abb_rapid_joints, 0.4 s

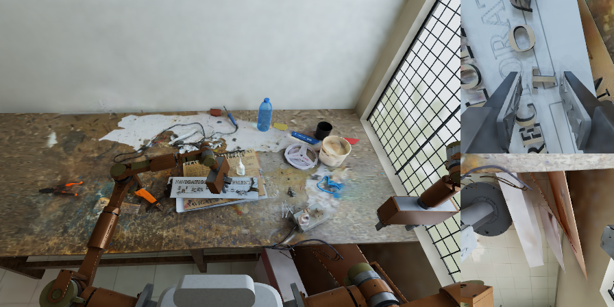R joints 65 5 -9 -115 136 124 64, 196 -532 333, -1 2 -100, -1 -100 -2, 84. L joints -4 82 -10 -70 -103 77 33, 505 4 46, -11 -25 -96, -96 29 3, 23. Camera -85 -40 1053, 63 1 -78, 0 -100 -2
T_ROB_R: MoveAbsJ [64.7,4.8,-9.3,-114.6,135.8,124.2,63.7], vmax, fine, tool0;
T_ROB_R: g_MoveTo 83.6;
T_ROB_L: MoveAbsJ [-4.0,82.2,-10.4,-69.6,-103.2,76.9,33.0], vmax, fine, tool0;
T_ROB_L: g_MoveTo 23.1;

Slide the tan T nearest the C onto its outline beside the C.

T_ROB_L: MoveAbsJ [-3.9,82.8,-10.5,-68.9,-103.5,77.2,35.2], vmax, fine, tool0;
T_ROB_L: g_MoveTo 23.0;
